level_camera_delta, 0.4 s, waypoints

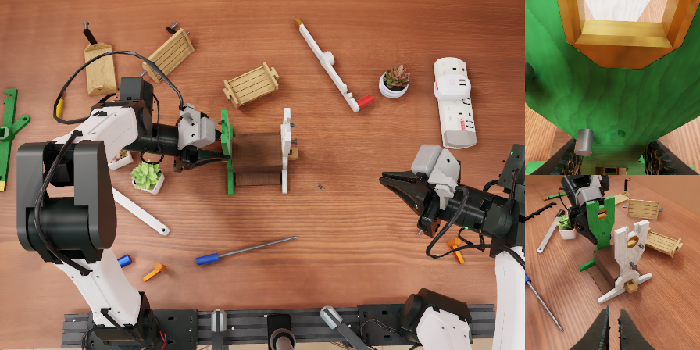R 185 643 192, -79 40 46, 50 -1 87, 7. L -86 805 307, 90 44 2, 2 0 -100, 34. Camera 880, -1 95 30, 100 1 0

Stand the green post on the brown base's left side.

R500500500500500500499 L500500500500500500516
